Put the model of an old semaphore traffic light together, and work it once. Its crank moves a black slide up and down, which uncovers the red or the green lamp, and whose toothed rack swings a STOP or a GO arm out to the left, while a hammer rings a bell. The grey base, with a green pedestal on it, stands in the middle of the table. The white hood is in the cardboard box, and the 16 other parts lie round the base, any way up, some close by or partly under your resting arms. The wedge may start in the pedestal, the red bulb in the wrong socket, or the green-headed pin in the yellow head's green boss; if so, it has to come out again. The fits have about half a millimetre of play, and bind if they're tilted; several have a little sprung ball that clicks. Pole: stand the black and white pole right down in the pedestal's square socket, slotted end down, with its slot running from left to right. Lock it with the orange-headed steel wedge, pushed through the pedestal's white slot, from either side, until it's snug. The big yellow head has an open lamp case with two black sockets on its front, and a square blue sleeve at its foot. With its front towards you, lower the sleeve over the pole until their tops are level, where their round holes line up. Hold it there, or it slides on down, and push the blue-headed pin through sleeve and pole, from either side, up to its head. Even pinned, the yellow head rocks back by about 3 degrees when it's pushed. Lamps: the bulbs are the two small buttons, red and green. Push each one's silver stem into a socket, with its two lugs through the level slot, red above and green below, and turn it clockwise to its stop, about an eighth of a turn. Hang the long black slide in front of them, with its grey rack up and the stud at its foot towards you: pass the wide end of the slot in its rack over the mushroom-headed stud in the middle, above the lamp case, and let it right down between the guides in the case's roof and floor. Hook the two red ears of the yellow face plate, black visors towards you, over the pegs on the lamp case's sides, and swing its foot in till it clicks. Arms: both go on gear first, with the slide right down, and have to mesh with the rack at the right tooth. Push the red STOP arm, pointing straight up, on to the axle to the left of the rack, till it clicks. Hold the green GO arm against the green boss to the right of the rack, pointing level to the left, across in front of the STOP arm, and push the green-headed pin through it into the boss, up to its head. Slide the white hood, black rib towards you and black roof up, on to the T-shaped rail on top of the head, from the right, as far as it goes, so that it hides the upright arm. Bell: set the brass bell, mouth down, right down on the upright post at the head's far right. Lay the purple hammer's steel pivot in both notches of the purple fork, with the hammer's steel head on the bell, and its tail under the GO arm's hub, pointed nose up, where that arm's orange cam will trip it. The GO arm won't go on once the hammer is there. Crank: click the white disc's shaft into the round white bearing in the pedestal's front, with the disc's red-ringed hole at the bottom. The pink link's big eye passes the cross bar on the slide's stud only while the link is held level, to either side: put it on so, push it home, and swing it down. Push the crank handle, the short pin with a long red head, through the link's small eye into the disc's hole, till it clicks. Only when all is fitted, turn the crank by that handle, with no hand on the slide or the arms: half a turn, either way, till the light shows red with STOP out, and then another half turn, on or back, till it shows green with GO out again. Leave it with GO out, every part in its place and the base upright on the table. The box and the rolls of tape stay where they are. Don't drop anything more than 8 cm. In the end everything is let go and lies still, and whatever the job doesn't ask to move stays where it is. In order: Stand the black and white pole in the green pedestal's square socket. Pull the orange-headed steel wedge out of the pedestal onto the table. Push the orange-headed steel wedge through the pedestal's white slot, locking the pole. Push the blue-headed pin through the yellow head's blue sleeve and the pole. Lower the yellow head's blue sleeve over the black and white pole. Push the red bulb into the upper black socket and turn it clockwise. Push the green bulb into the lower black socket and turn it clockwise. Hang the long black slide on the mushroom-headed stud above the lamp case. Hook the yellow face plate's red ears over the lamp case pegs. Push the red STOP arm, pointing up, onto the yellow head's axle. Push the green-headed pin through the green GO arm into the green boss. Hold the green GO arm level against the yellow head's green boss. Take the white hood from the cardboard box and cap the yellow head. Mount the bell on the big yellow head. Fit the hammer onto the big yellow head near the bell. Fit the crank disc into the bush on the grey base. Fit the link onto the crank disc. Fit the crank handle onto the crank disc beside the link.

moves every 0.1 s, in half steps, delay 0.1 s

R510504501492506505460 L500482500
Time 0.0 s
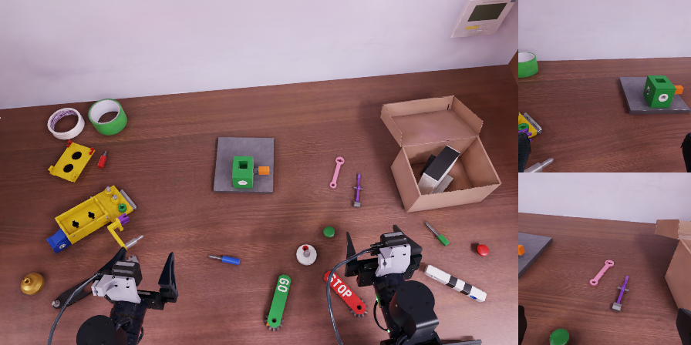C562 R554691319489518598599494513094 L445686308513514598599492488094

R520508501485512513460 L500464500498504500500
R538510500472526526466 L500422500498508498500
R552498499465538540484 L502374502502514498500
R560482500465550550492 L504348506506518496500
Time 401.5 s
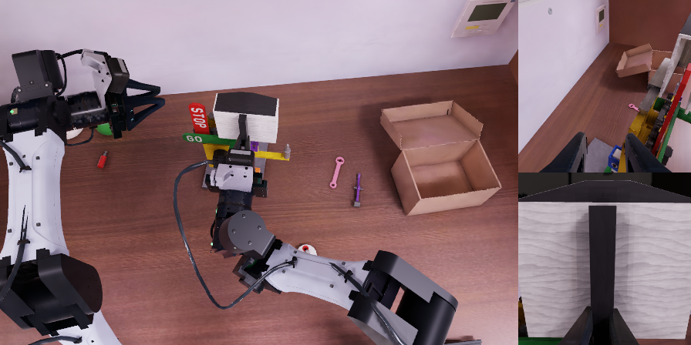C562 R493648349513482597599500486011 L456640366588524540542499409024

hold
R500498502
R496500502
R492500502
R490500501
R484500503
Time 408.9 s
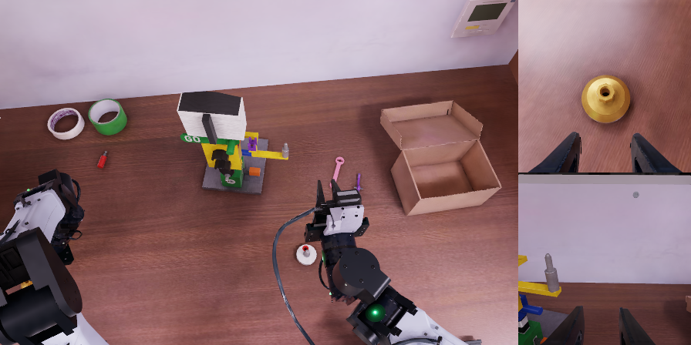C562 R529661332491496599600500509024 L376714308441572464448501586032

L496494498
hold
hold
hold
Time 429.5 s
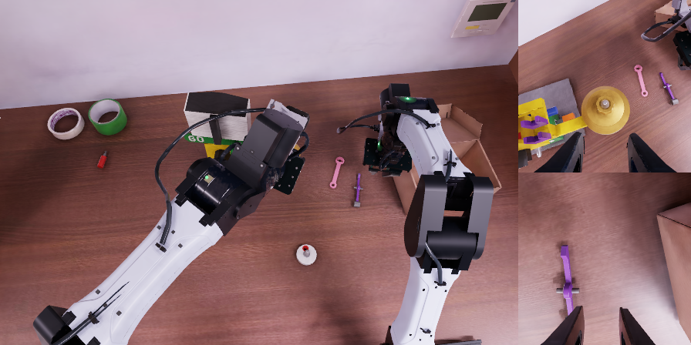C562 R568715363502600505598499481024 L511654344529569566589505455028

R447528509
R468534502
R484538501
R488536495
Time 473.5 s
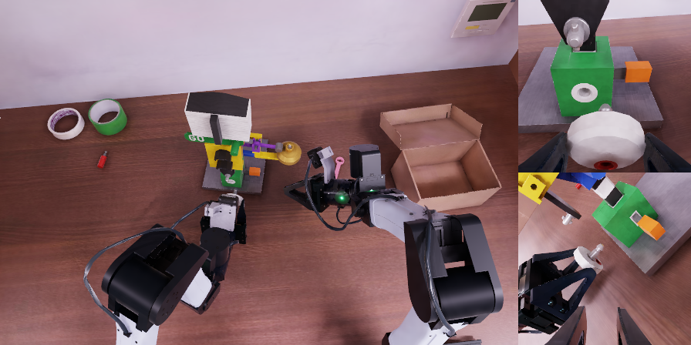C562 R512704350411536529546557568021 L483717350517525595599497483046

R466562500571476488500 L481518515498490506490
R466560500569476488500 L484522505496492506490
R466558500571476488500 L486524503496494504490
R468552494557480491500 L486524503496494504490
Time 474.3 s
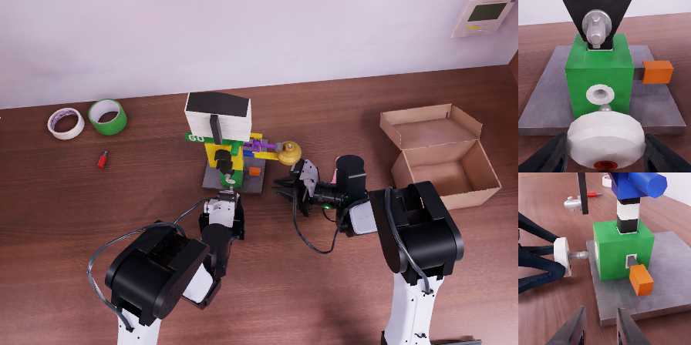C562 R506712355407521532532499595021 L480720351513527595599500487046

R487518485
R487520487
R489520487
R491516489
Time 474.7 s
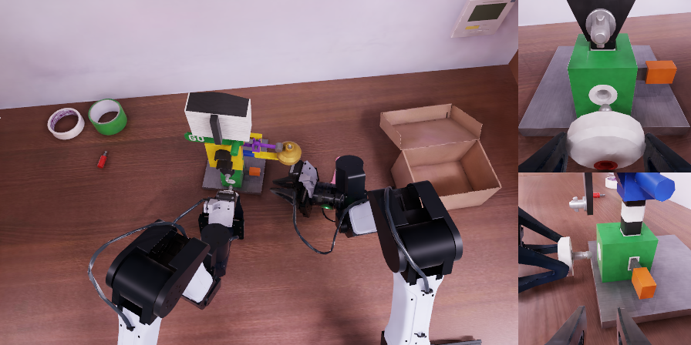C562 R505713355407521530531499595021 L480719351513527596599500487046

R494508494
R498506496
R500506498
R502504498
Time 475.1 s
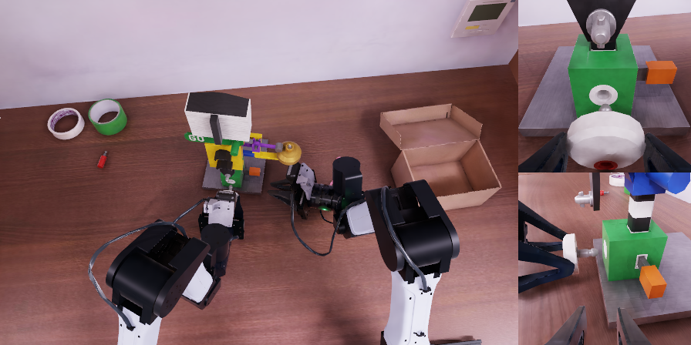C562 R504713354407521529530499595021 L480719351513527596599500487046

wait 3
L500500502
L498498504498498500490
L500498508
L501496510
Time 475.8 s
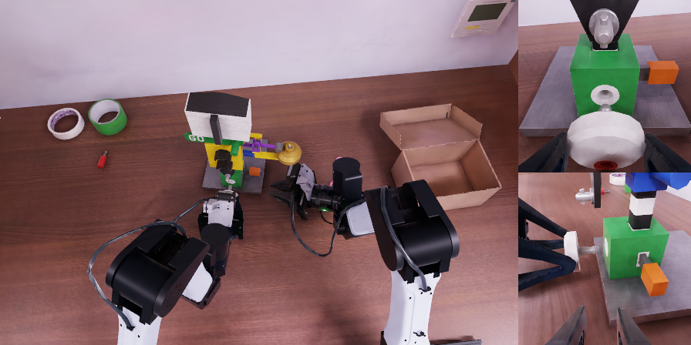C562 R504714354407521529530500595021 L480720352512527595599500487046

L501492510
L502494506
L502494504
L502494504
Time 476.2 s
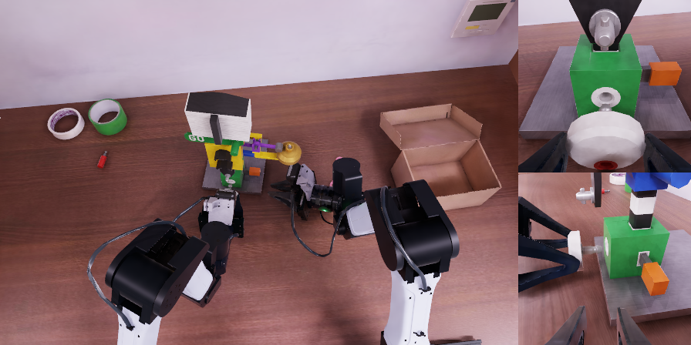C562 R504714354407521529530500595021 L480720352512528595599500488046

L502492504
L502492504
L502492502
L500492502
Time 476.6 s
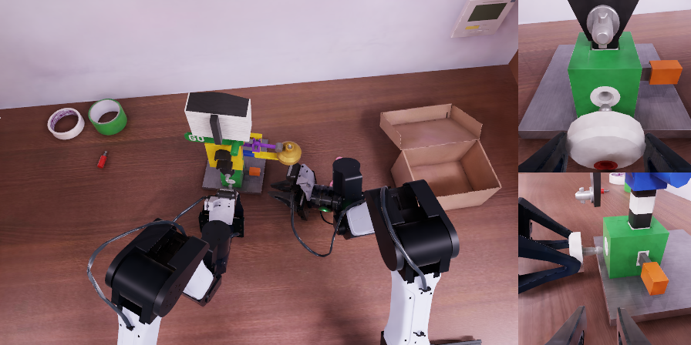C562 R504714354407522529530500595021 L480720353512528595599500488046

L500492502
L502492504
L502492508
L501492510
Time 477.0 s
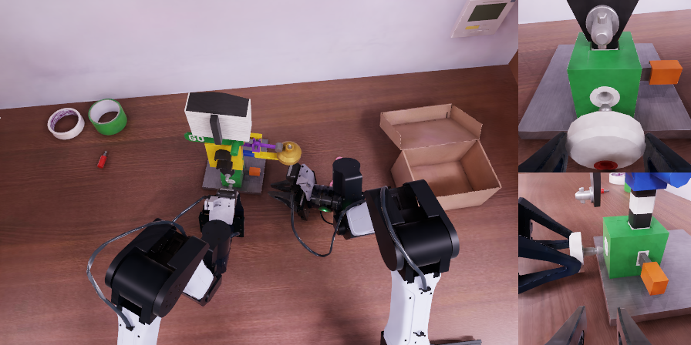C562 R504714354407522529530500595021 L480720353512528595599500488046

L502494508
L502496506
L502498504
L502498504
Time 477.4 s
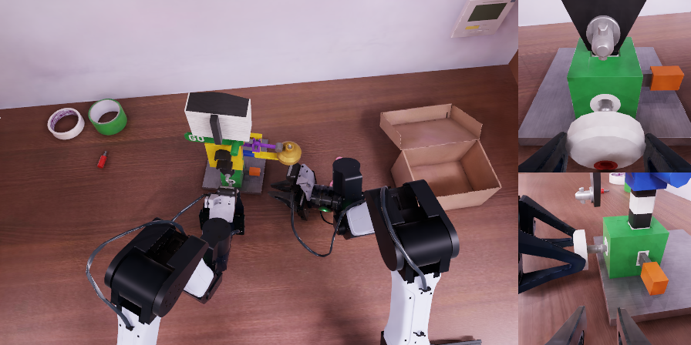C562 R504714354407522529530500595021 L480719354511528595599500488046

L502498504
L502498504
L502498504
L502498504
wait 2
L500504498
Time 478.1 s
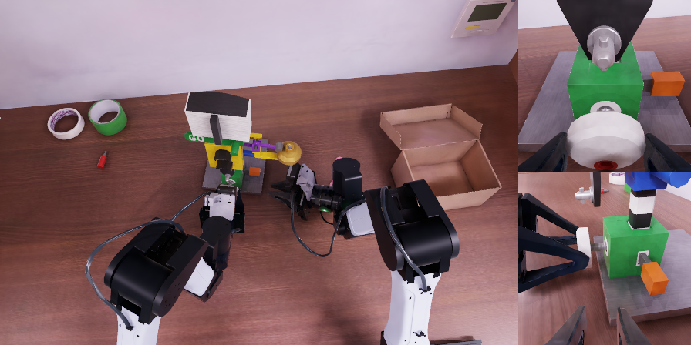C562 R504714354407522529530500595021 L480719355511527596599500488046

L500504498
hold
L500504498
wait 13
L500502500
L500502502
L502502506
L501502510
L503502514
L505500520
L505500524
L505500524
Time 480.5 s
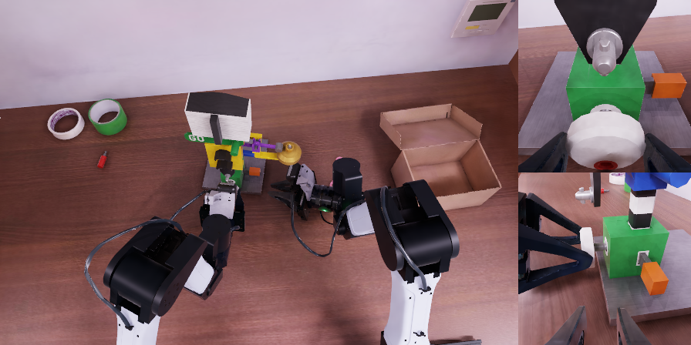C562 R504714354407522529530500595021 L480719356512528595599500488046

L505502520
L505500518
L505500518
L503500516
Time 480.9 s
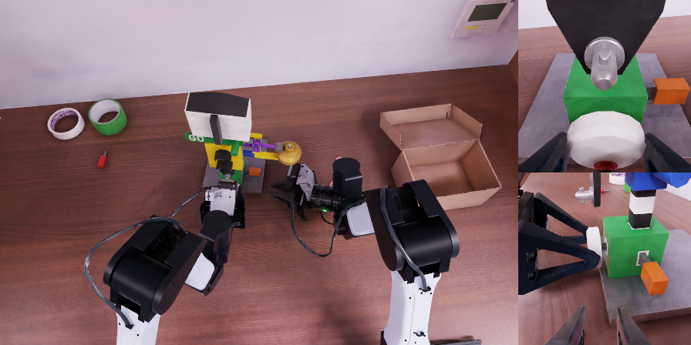C562 R504714354407522529530500595021 L481719358512528595599499488046

L503500514
L503500512
L503500512
L503500512
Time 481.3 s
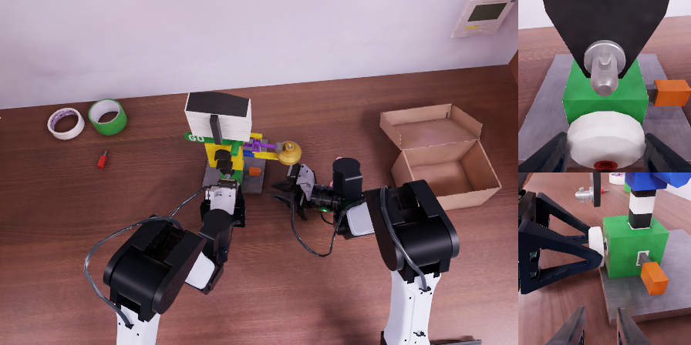C562 R504714354407522529530500595021 L481719359512528595599499488046

L504500508
hold
L502500504
R507506516502508500485 L504500500500502500514
